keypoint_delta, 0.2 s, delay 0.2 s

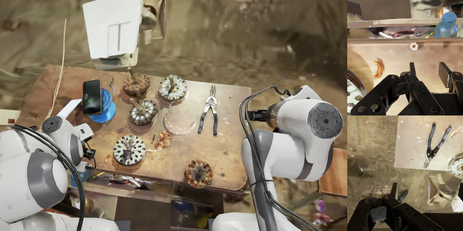R 276 767 386, -2 88 48, -100 -4 2, 88. L -410 1118 365, 0 100 0, -98 0 18, 40. Camera 1170, -2 89 45, 100 2 0

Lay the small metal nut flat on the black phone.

L508507485506499507493499493
